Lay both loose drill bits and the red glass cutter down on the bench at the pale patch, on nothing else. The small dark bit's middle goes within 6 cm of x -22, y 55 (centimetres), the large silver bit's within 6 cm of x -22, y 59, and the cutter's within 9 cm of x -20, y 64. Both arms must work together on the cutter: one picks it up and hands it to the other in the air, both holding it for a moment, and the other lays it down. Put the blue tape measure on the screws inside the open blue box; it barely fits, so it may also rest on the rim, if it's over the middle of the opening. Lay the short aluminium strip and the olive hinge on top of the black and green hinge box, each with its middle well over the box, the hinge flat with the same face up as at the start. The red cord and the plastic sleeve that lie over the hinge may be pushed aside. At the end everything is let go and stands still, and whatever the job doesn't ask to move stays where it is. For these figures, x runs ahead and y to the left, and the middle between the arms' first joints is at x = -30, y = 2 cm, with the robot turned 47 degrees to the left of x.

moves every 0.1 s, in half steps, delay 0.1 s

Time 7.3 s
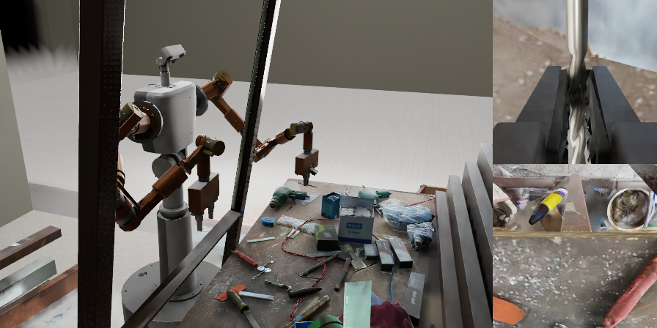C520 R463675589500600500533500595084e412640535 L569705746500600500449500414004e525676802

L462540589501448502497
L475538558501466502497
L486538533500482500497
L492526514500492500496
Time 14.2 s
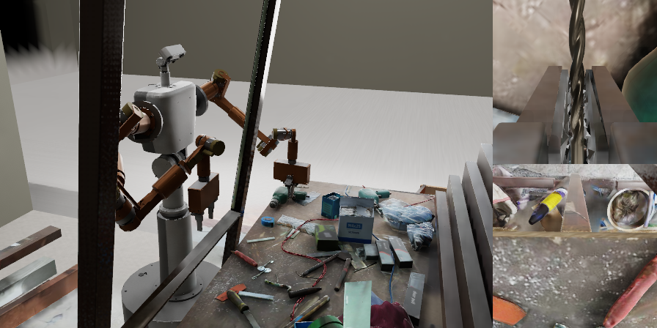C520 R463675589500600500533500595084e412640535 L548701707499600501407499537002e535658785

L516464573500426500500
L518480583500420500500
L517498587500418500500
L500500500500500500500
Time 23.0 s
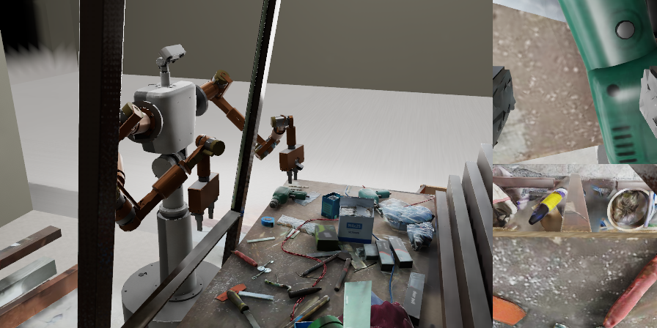C520 R463675589500600500533500595084e412640535 L552695729507600495439500421044e531669801

L444496382492552495512
L442498383493552494510
L444498382492552495511
L444498382492552495509
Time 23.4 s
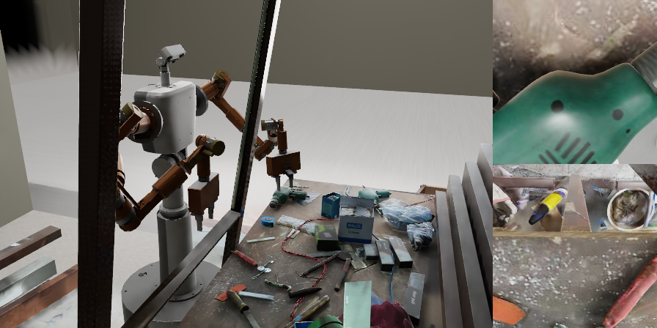C520 R463675589500600500533500595084e412640535 L540694704507599487413500451062e529665786

L444502384492552496508
L441506381492552496506e498454437
L446512388491550499500e500452442
L452516398491546499500
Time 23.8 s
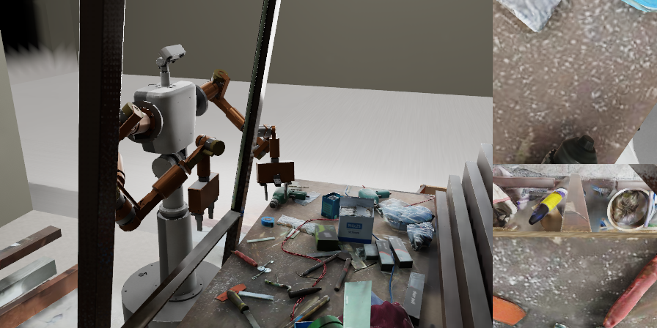C520 R463675589500600500533500595084e412640535 L529696680502598479401500488073e528658773

L464514426493532498500
L472508448496522500500
L488504474498512501500e507476485
L497500492e514480497
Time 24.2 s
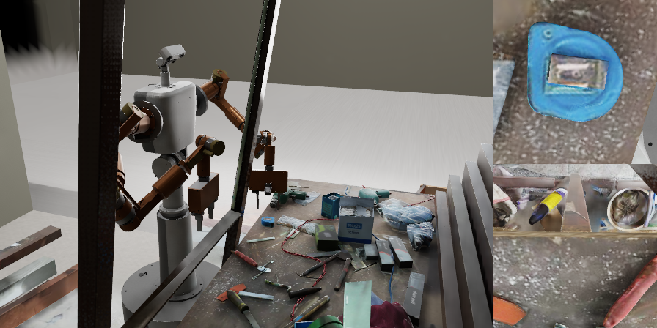C520 R463675589500600500533500595084e412640535 L520699665496597474401500512073e525653764

hold
hold
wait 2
L501512502
L500526504502502499500
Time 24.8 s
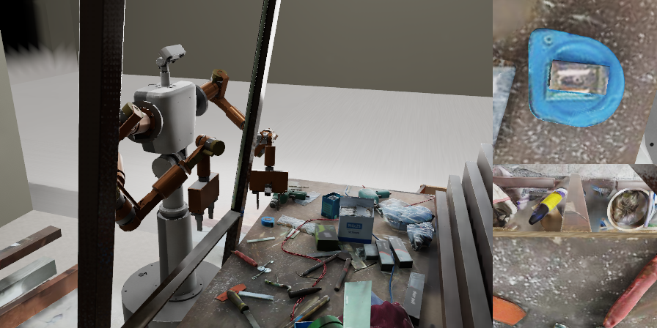C520 R463675589500600500533500595084e412640535 L520699664496597474401500512073e526651764

L500544506
L500560506500504500500e506506515
L500556504e509502514
L503544503
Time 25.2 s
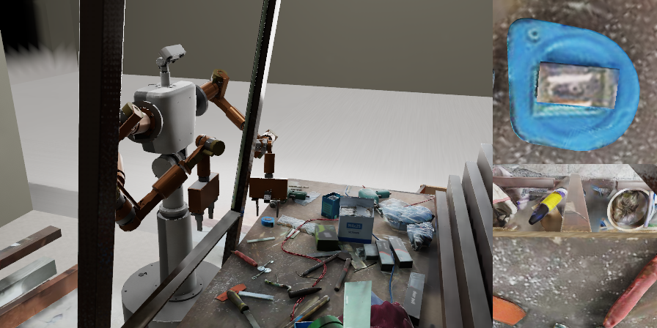C520 R463675589500600500533500595084e412640535 L520708665496597475401500514073e526653766

L501528502
L499516503
L500506500502500499471e515482499
L500502500502500499471e519476499
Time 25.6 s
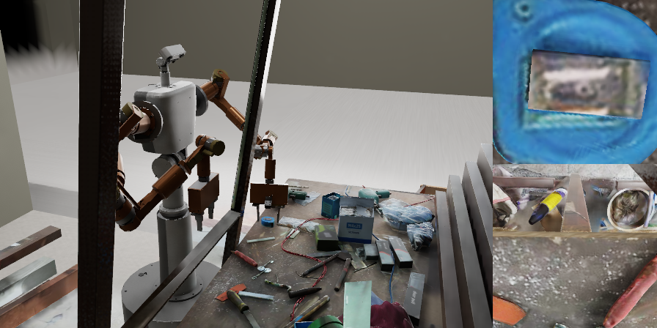C520 R463675589500600500533500595084e412640535 L520714666496597475401500514064e527654767

L500498500500502500490
L502498499500500500492
L500500500500500500492
L500500500500500500493e507492502
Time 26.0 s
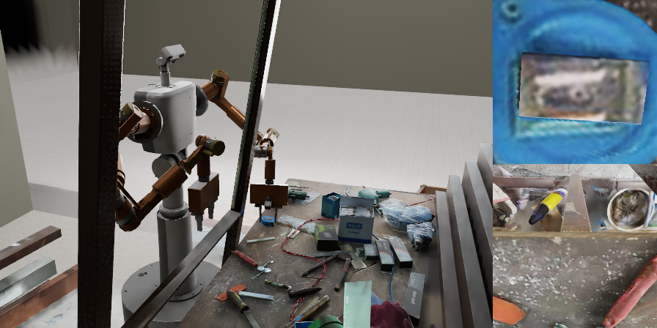C520 R463675589500600500533500595084e412640535 L521714666496597476401500515053e528651767

Le507492502
hold
hold
hold
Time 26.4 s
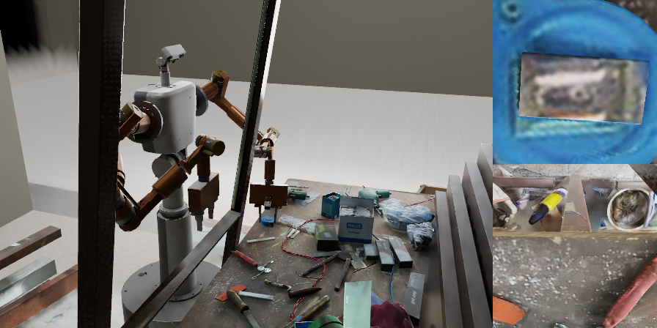C520 R463675589500600500533500595084e412640535 L520714666496597476401500515053e529650767

L500490500
L500478500
L518454504500492500490
L535438508500482500490
L561424516497470499490e542456516
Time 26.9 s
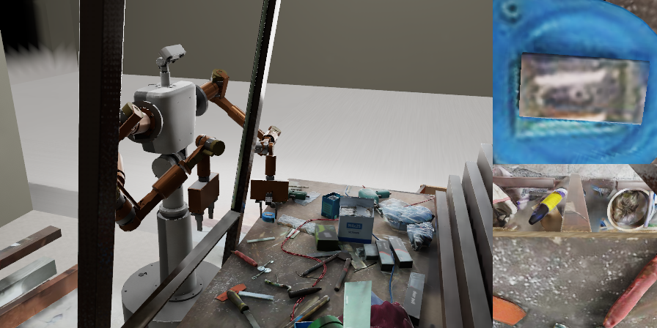C520 R463675589500600500533500595084e412640535 L523708666497597476401499510053e532647767

L581418523497460499490e546452521
L598430528500456500490
L602440528500454500490
L609462530500452500490
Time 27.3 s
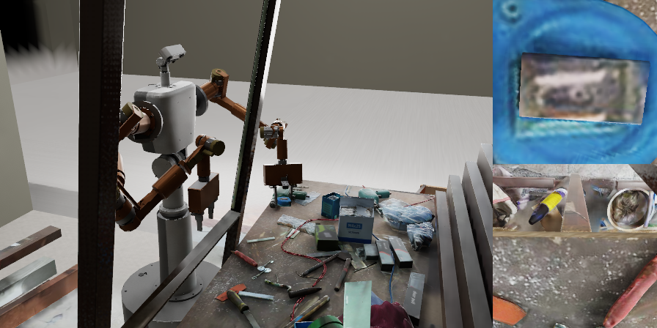C520 R463675589500600500533500595084e412640535 L540692671504597475402499480053e539640771

L619480533500452500490
L622492536500452500490
L622494536499452498490e509494512
L622490536499452498490e505492502
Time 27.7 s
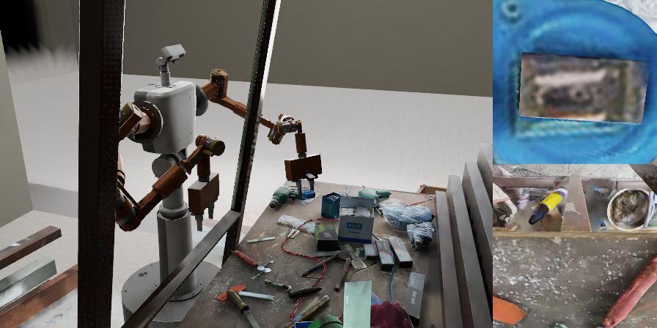C520 R463675589500600500533500595084e412640535 L565688679513597479416500446053e544635775

L618490536500454500490
L593496526500464500490
L566504518500474500490
L536508510500486500490
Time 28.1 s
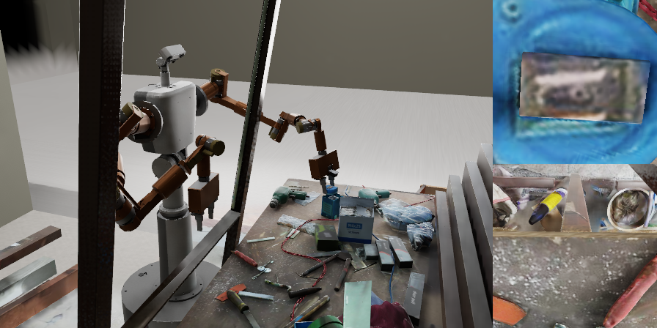C520 R463675589500600500533500595084e412640535 L589687686520597484436501423053e545633775

L511510502
L502506499
hold
hold
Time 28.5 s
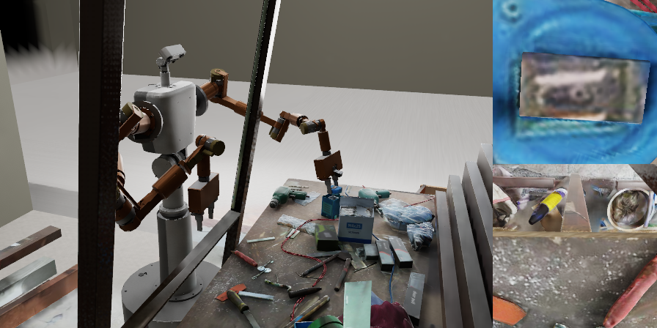C520 R463675589500600500533500595084e412640535 L592688687521597485439500421053e545632775

hold
L499502498
L497504499
L497504499
L497504499
L497502499
L497504499
L499504498
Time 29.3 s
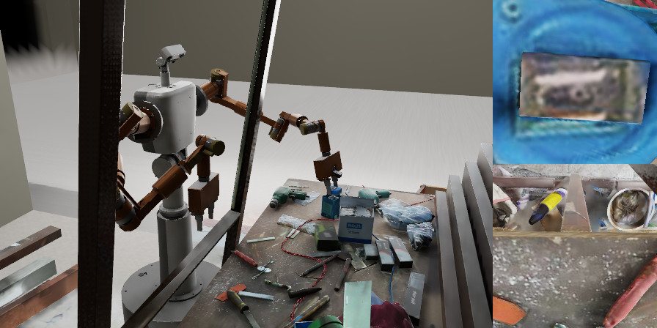C520 R463675589500600500533500595084e412640535 L591689687520597485439500421053e545632775

L500506500
hold
L500504500
L500504500
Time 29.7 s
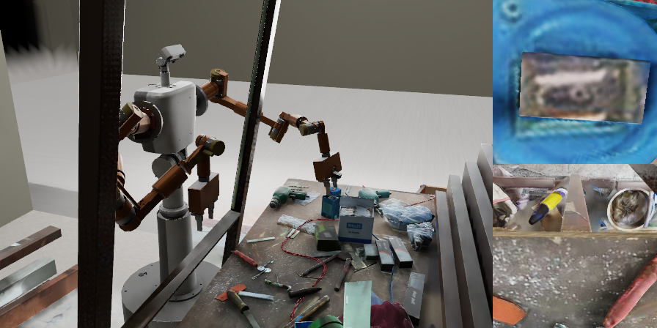C520 R463675589500600500533500595084e412640535 L591690687520597485439500421053e545633775

L500504500
hold
L500504500
L500506500
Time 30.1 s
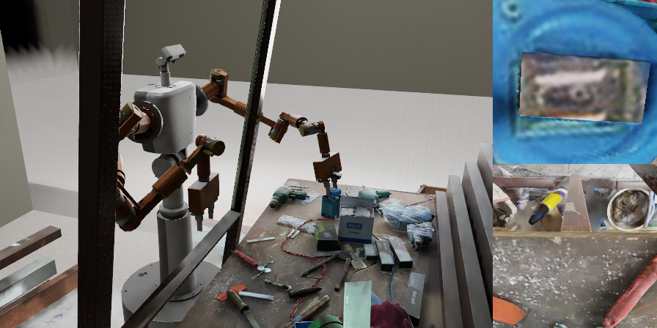C520 R463675589500600500533500595084e412640535 L591691687520597484439500421053e545633775

L500506500
hold
L500502500500500500516
L500500500500500500516
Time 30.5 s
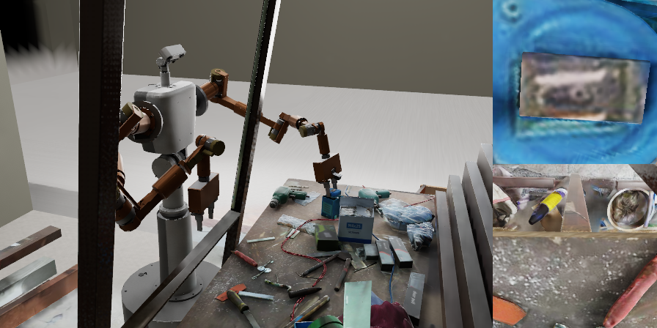C520 R463675589500600500533500595084e412640535 L591691687520597484439500421057e545634775

L500500500500500500506
hold
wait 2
R503488503504502505500 L500490500
R505476507508504510500 L500478500
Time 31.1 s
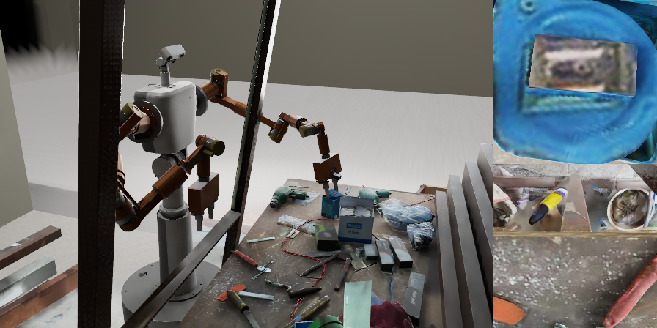C520 R463675589499600500533500594084e413640535 L591691687520597485439500421068e545633775

R525466504511508517485 L493466509501494502500
R540464500512510521485 L485456518501486504500
R566468495515512522475 L470460541504472511494
R585474488515512524478 L459466562506462515494
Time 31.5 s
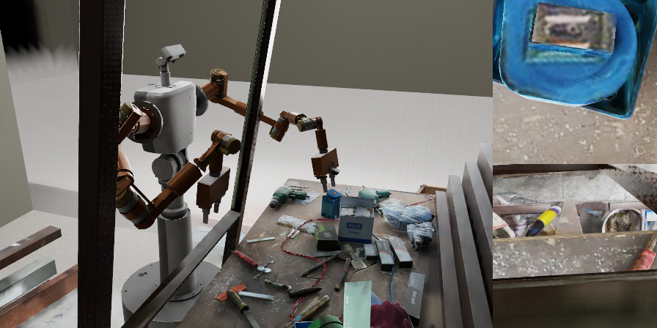C520 R470668589486599509539497592064e424640539 L587685689518597488446499416066e546632776

R600498487512512521481 L450472572506456517492
R606520487511512519487e583508551 L444476578507450519493
R597542492514518520495e573518554 L447478575505452519492e500534530
R585558500515522522500 L449480570504456518494e496538525
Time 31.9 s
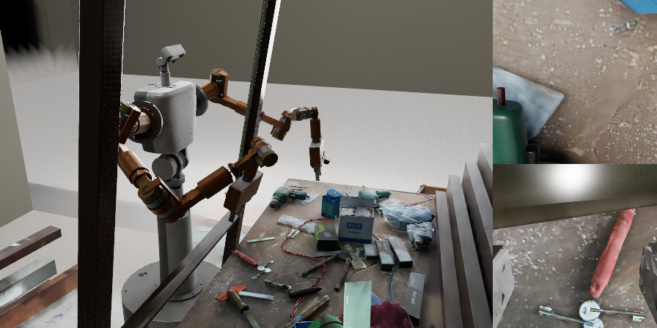C520 R491669586472594521549495587040e440640547 L576678704509600496478498402055e548634782

R568572500515524524500 L463488550505468513500
R555582503515526524500 L475492535503480509500
R538582499513526523500 L488496515501490504500
R530584500513522523500e535522549 L498498505
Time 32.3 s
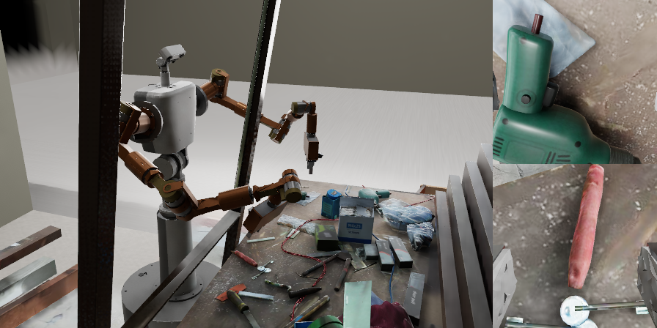C520 R504685585462584537565496576039e451644556 L569675714501600500500500400052e548639786

R522570501511518517500e531518544
R516558503509516514500
R511538500508512510500
R508526499505508507500
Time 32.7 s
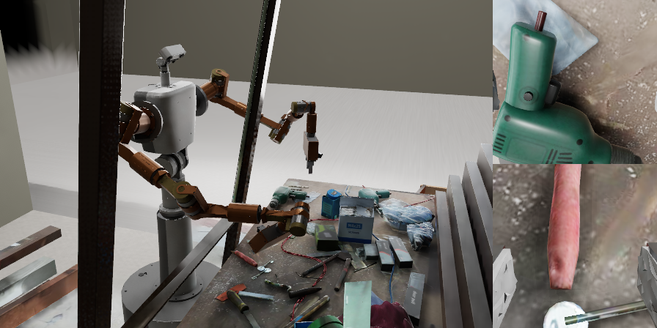C520 R508700585457576549575499567039e457647564 L569675714500600501500501400052e548639786

R504512500
hold
hold
hold
